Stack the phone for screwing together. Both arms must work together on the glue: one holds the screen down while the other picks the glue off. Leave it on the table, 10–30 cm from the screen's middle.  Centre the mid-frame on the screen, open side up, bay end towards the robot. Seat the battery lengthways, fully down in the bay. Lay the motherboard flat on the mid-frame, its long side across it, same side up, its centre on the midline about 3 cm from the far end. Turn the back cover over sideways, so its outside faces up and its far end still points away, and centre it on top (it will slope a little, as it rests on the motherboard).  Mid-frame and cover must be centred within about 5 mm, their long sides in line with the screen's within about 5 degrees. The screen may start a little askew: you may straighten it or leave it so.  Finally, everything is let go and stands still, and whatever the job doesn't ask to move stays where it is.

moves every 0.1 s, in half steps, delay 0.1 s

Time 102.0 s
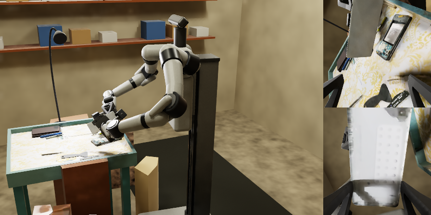C520 R432668664511501401534594505060e482624742 L429669632472542586563576484086e511612554

R504484484488502497490 L490496547521504530500
R504490491492502498490e490480506 L490496547521504530500
R503492495e485472509 L496498530512504518500
R498494501 L497498526511502513500
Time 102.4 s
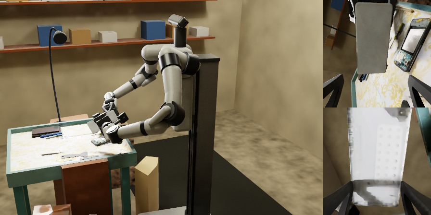C520 R435667661510495401538592499060e481623742 L428668640467525591547588492086e510622560

R484486504 L494494525514502518500
R493492502 L495498528514502518500
L499500529508504508500
Re487478503 L495500519503502503500
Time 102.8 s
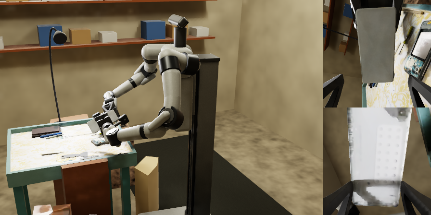C520 R433665662510495401536593499060e480621742 L427668644467516593538593498086e509627564

Re484476504 L495500513501500502500
R497496503 L495500513
R493496502 L495500513503500503500e502518515
L494502515e502520517
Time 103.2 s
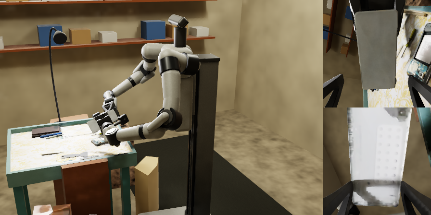C520 R433665662510495401536593499060e479619743 L425667647466514593535594499086e508630566

L499504512
L502504507
L504504501
L504504501
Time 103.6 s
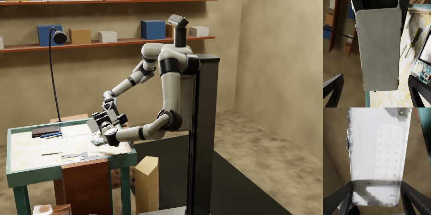C520 R432665662510495401536593498060e479619742 L424667648466513593535594500086e508632568

L504504501
hold
hold
hold
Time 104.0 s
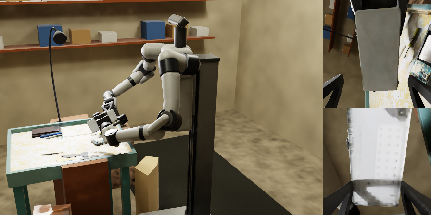C520 R433665662510495401536593498060e479619742 L424667648466513593535594500086e508632568

hold
L500502516500500498500
L498506531501498494500
L498504531501498494500
L496502524
L491498518503498497500
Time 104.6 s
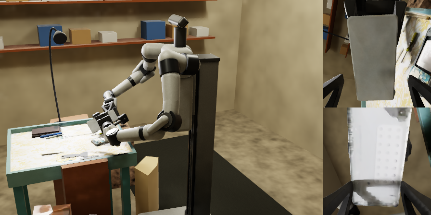C520 R433665662510495401536593498060e479619742 L425669653467514593538593499086e507633570

L491498518
L495498513
L493498511
L493500513
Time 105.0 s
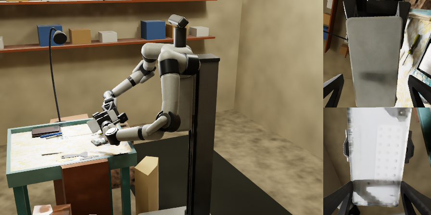C520 R433665662510495401536593498060e479619742 L424669656467513594539592500086e506634572

L492502516
L492500515
L496500507
hold
